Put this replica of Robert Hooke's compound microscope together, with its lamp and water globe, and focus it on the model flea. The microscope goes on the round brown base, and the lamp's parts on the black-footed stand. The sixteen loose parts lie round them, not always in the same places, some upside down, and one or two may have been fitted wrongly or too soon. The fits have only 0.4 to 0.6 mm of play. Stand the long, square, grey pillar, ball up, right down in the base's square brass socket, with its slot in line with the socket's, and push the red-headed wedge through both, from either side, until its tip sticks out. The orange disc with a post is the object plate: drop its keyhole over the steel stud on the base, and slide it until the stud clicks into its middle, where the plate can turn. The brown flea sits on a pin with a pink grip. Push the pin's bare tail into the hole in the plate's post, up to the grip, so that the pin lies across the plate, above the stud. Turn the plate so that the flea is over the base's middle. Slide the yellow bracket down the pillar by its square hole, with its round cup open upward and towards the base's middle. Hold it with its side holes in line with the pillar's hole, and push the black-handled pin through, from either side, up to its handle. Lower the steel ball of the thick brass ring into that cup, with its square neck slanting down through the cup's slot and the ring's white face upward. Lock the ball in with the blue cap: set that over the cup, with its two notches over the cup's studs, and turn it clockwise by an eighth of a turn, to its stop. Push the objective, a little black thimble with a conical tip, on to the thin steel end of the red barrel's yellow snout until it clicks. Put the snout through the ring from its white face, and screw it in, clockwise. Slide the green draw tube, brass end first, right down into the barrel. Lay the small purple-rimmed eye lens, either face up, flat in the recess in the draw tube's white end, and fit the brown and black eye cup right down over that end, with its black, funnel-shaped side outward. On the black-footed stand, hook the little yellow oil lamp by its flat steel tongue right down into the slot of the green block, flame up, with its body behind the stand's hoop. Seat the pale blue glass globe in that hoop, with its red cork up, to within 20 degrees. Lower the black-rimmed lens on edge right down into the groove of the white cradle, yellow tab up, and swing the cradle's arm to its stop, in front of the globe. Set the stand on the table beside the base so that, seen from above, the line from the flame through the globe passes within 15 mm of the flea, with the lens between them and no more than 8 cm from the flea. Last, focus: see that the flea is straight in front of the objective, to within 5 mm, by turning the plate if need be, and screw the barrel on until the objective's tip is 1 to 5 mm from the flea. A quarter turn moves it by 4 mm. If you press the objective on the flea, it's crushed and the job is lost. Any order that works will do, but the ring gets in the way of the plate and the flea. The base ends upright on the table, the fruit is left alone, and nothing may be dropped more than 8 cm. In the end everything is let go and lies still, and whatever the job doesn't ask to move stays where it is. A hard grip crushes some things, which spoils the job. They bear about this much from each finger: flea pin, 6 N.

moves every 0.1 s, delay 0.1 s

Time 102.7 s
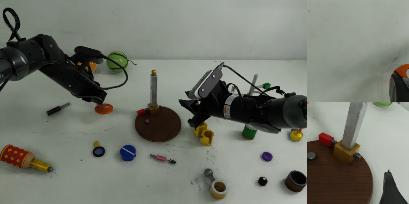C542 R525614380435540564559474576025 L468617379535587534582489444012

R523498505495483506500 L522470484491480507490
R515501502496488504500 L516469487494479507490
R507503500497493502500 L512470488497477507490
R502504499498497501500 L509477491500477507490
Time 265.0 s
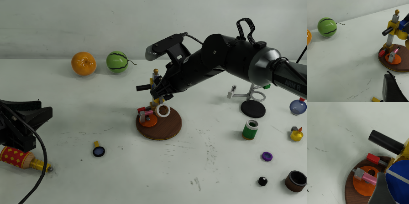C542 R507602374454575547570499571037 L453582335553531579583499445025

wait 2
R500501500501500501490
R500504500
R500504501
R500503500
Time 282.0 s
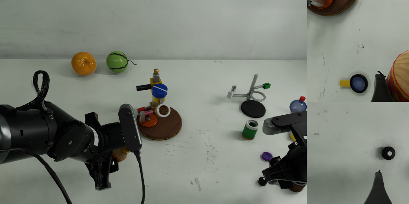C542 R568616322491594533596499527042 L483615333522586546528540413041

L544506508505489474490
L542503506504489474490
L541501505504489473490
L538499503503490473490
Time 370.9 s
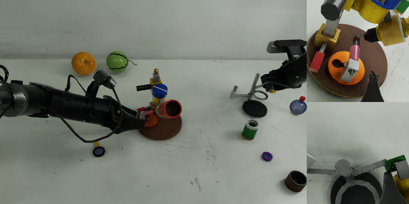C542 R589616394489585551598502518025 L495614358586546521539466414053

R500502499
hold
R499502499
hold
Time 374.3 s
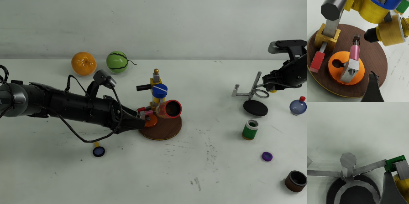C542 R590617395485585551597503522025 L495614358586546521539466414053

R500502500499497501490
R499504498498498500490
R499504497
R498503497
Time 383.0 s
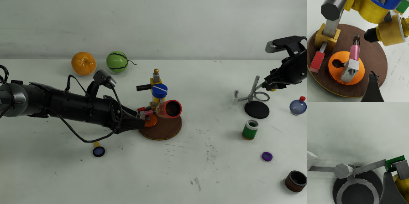C542 R588615394481586546592500539026 L495614358586546521539466414053

R501507500
R501506500
R501506499
R501505499
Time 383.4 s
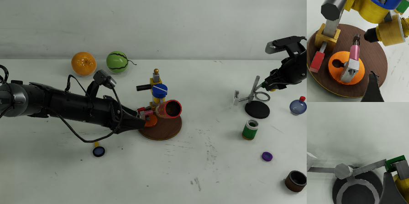C542 R588615395480586547591499541026 L495614358586546521539466414053

R501505499
R501505499
R501504499
R501503499
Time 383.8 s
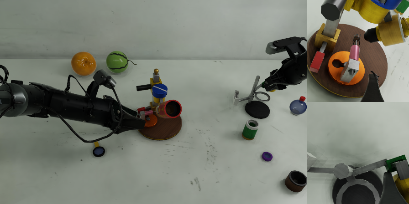C542 R588616395479586547591500541026 L495614358586546521539466414053

R501503499
R501503499
R501502499
R501502499
R501502499
R500502499
R500502499
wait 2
R499501500500500499509
R498500500
R498499500500500498500
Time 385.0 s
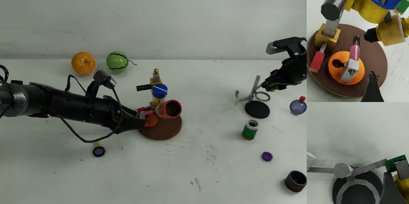C542 R588616395478586547591501541026 L495614358586546521539466414053

R497498500
R497497500501500498500
R496497500
R496498500
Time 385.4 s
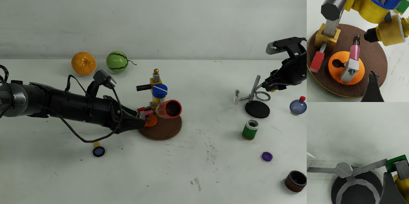C542 R588616395479586547591500540026 L495614358586546521539466414053

R496500499501500498500
R497501499
R498502499
R497501498
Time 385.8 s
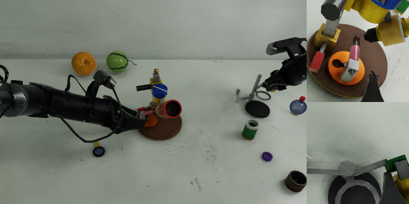C542 R589616395480585549592499539026 L495614358586546521539466414053

R496501498
R496501498
R496501498
R495501498
R497501498
R497501498
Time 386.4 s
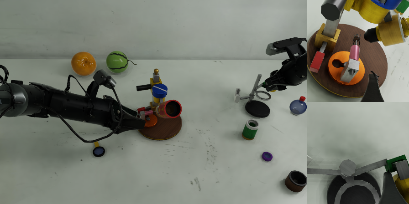C542 R589616396481585549592498539026 L495614358586546521539466414053

R497501498
R497501498
R498501499
R498501499
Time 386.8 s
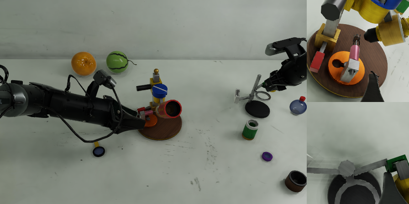C542 R589616395481585549592497540026 L495614358586546521539466414053

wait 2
R499500500
R500499500499499501500
R500498501
R501498502499499502500
R503497502499499502500
R504496503
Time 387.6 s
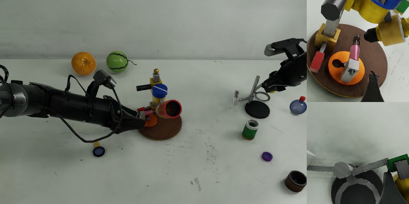C542 R588617395480587546591499541026 L495614358586546521539466414053

R504493504500499502500
R504493504
R504493504
R504493504
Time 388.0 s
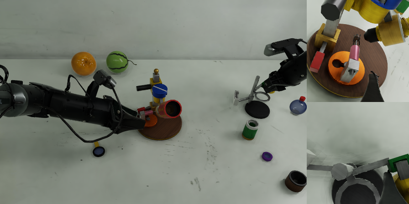C542 R588617395479587544590500543026 L495614358586546521539466414053

R504493504
R504493504
R504493504
R504494503
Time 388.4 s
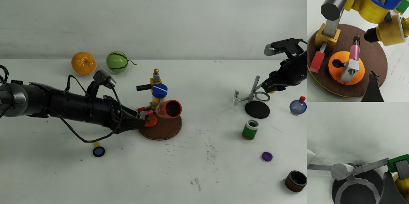C542 R588617395478587543590501543026 L495614358586546521539466414053

R503494503
R503494503
R502494503
R502495503
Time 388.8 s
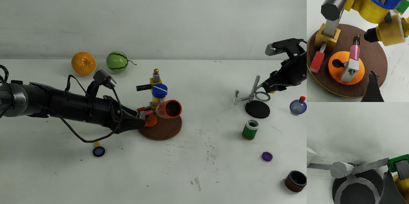C542 R588617395478587544590502543026 L495614358586546521539466414053

R501495503
R500495502
R499496502
R499497502
R499497502
R500497502
R499497501
R499498501
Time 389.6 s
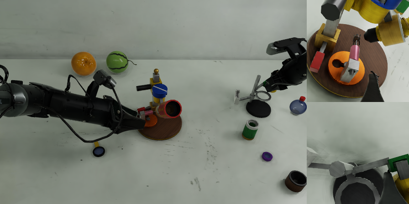C542 R589617395478587545591501542026 L495614358586546521539466414053

hold
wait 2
R500501500
R500504498
R500507498
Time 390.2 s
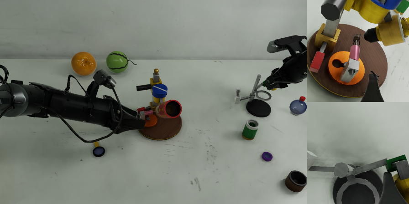C542 R589616396478586546591500542026 L495614358586546521539466414053

R500508498498499500500
R501510498
R501511498497499500500
R501511498497499500500
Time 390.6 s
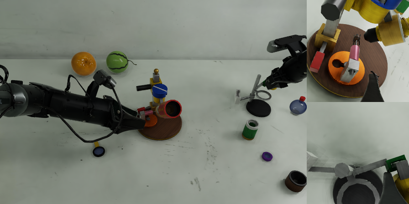C542 R589615396478586547591500543026 L495614358586546521539466414053

R501511497497499500500
R501512496496500500500
R501512496496500500500
R501512496496500500500
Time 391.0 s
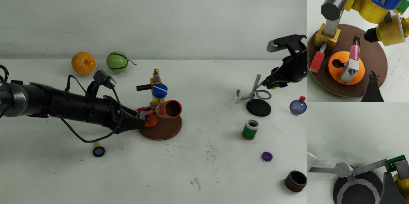C542 R589615397478586547590500543026 L495614358586546521539466414053

R501511496497500500500
R501510495497500500500
R501509496
R501508496
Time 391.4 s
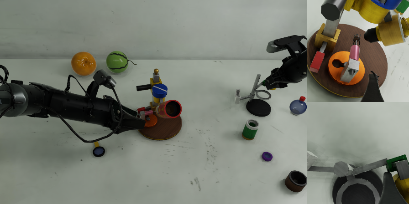C542 R589616397478586546590500543026 L495614358586546521539466414053

R500506497
R500502498
hold
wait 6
R499501499499500500514
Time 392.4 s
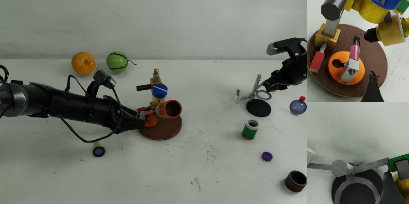C542 R590618396478587545590501543026 L495614358586546521539466414053

hold
hold
R499498502501500500493
R499498502501499500493
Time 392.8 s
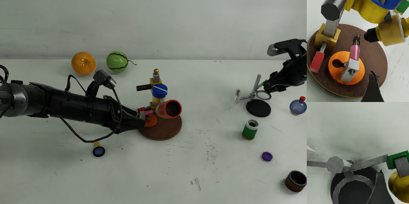C542 R590618395478587544591502542036 L495614358586546521539466414053

R500498502
R500497502
R500496503
R500496502
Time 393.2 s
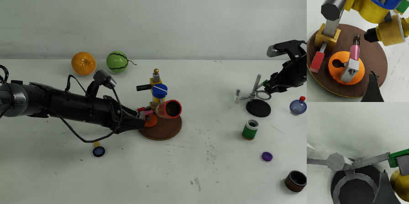C542 R590619395478588543590502543033 L495614358586546521539466414053

R500495502
R500493502
R500485501
R501478500502500501500
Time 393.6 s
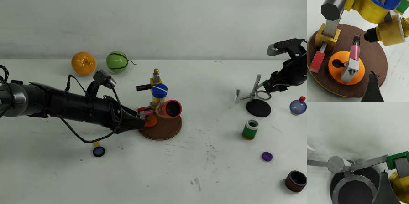C542 R590617396478587544590501543033 L495614358586546521539466414053

R501473497
R502468496
R501473497
R502482498
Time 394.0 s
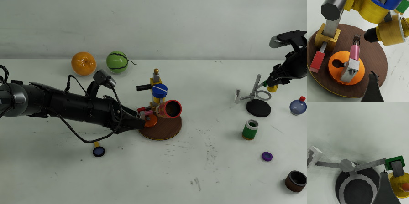C542 R589611396477586545589501545033 L495614358586546521539466414053

R503492498
R503496499
R503496499
R503496499
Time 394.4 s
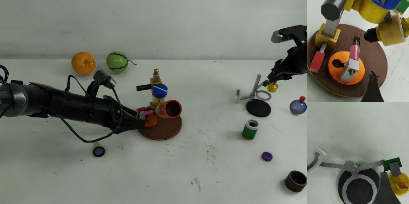C542 R589608396476586545589501545033 L495614358586546521539466414053

R503496499
R503497500
R502498500
hold
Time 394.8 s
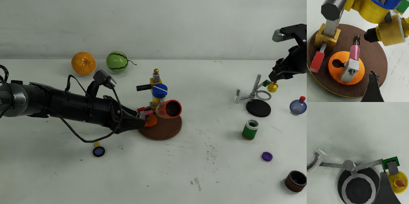C542 R590607395477586545590501544033 L495614358586546521539466414053

hold
hold
L500497494496496503500
L499495488493492507500
L495492481490487510500
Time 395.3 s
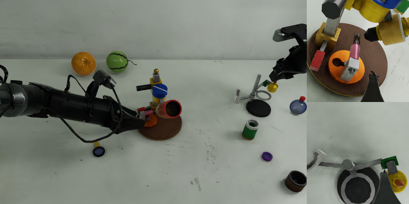C542 R590607395477586545590501544033 L494613357585548522543464417053

L494489477490485512500
L491489474490482512500
L488489473491480512500
L487493478493479510500
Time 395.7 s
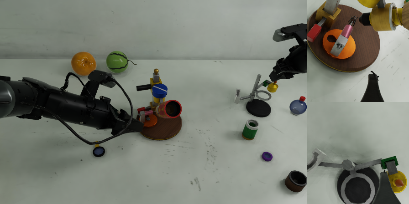C542 R590607395477586545590501544033 L492610350575560529559462429053

L488497483495478509500
L493508494497477508500
L498516502498476507500
L500521508499476507500
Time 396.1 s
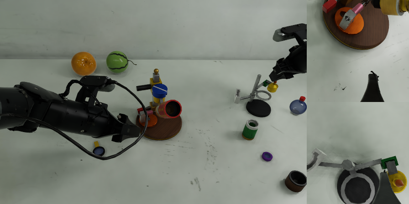C542 R590607395477586545590501544033 L490609345560568541577464447053

L499523510500475506500
L497524509500474506500
L494527505500475507500
L491525501501475508500
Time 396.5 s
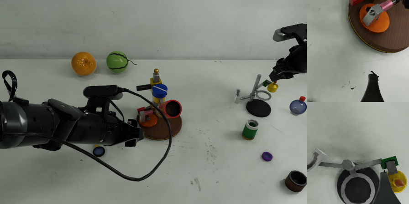C542 R590607395477586545590501544033 L490616348543572555590470468053

L489523499502475508500
L486520496504475509500
L484518494505476509500
L481514491506477510500
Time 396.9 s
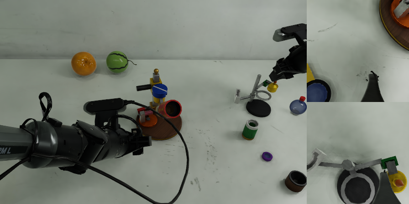C542 R590607395477586545590501544033 L488622347521573565597478492053

L479511489507477510500
L477507487509478511500
L476504485510478512500
L476499484511481511500
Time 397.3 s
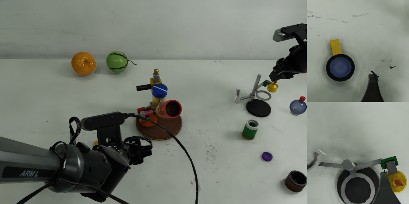C542 R590607395477586545590501544033 L483626343495568573598489517053

L479496485510484510500
L481495487509487509500
L486496490507491507500
L488497491506493506500
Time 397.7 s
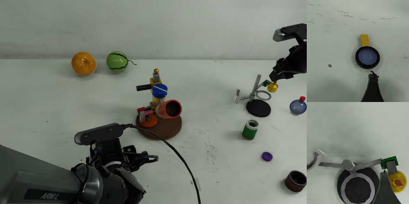C542 R590607395477586545590501544033 L478624339478559577595495531053

L489497492505494505500
L490496492505494505500
L490495492505495506500
L490495492505495506500
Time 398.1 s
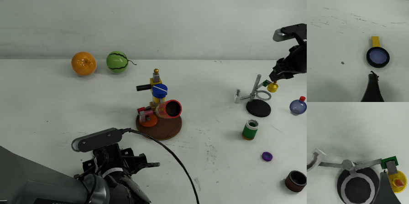C542 R590607395477586545590501544033 L476623337473556578594496535053

L491497493504496505500
L493498495503497504500
L494499497502498503500
L495499498502499503500
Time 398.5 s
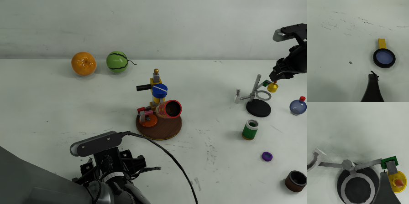C542 R590607395477586545590501544033 L475622336469552579592498538053

L496499498501499503500
L496500498501499503500
L497500499
L498500499
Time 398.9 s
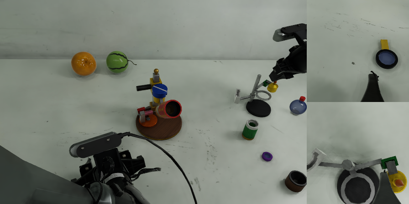C542 R590607395477586545590501544033 L474622335467551579592499539053

hold
hold
hold
hold
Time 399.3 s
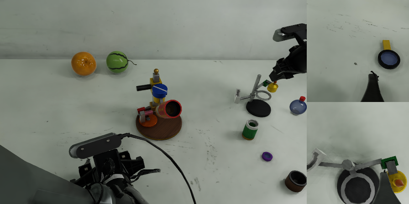C542 R590607395477586545590501544033 L474622335466551579592500539053

L496505508
L493509517
L491513523
L493512525
L498509521501502497500
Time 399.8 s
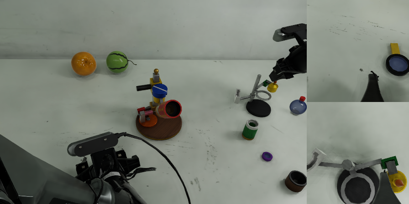C542 R590607395477586545590501544033 L470626340464550579592502540053

L500508518501502497500
L501507516501502497500
L501506514
L501505513
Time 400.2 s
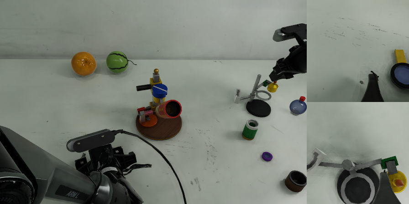C542 R590607395477586545590501544033 L469628343465550579592501539053

L502503511
L502504511
L502504511
L502505511
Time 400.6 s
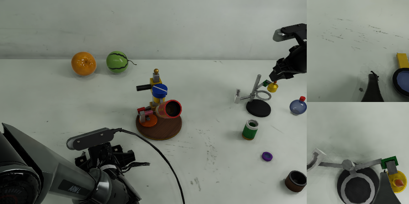C542 R590607395477586545590501544033 L468630346466550580592501539053

L502503508
L503501506
L503501505
L503501504
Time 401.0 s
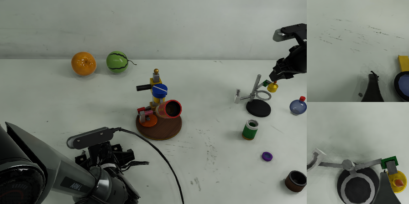C542 R590607395477586545590501544033 L468630347466550580592501539053

L503501504
L503501504
L503501503
L503501502
L502501501
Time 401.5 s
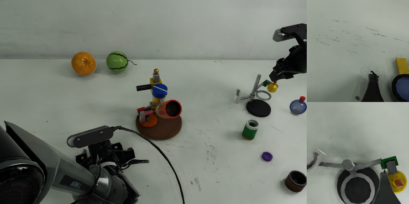C542 R590607395477586545590501544033 L468630348467550580592500539053

hold
hold
hold
L500501499499500500460
L500501499499500500460
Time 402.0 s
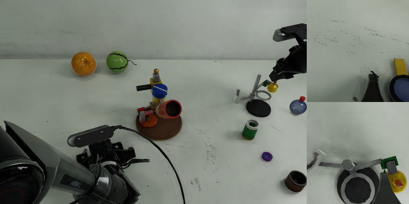C542 R590607395477586545590501544033 L468630348467550580592499538046

L500501499499500500461
L500501499499500500472
L500501499500500500472
L500501499500500500472
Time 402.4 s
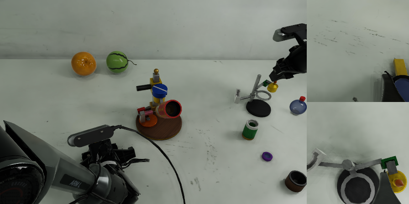C542 R590607395477586545590501544033 L468630348467550580592499538029

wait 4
R493487502503501501500 L500493499
R485474505505502503500 L501486499
R485473505505502503500 L501485499
R477461507508503506500 L504474496503504500490
R470450506510503508500 L507465493506507500490
R468446505510503509500 L510462490509511499490
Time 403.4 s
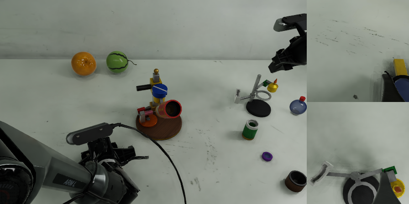C542 R586598397476583551592502540033 L469627346470552580593498536029

R469446505511502509500 L513463488510513499490
R472452505510502509500 L514466488511514498490
R473455502509501509500 L515466488511514498490
R473455501509501509500 L515466488512514498490
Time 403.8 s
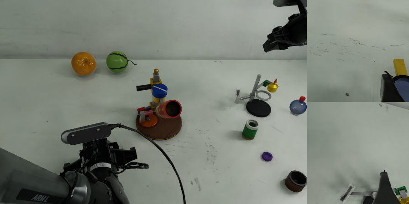C542 R579584398472576559592505538033 L473620342481547586597494524029

R473455500509501509500 L514465488512513498490
R467451495508500511500 L516460486513515497490
R462447490508500512500 L517456484515517497490
R460454483504498512500 L517456484515517496490
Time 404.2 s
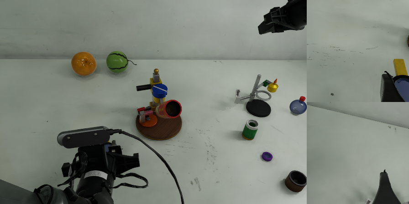C542 R571571397467569564592510537033 L478612337497541591599490507029

R460462478501497512500 L517458485515516496490
R464473477499497511500 L515461487514514496490
R465482473496496511500 L514462487514513497490
R465484471495496510500 L514462486514513497490
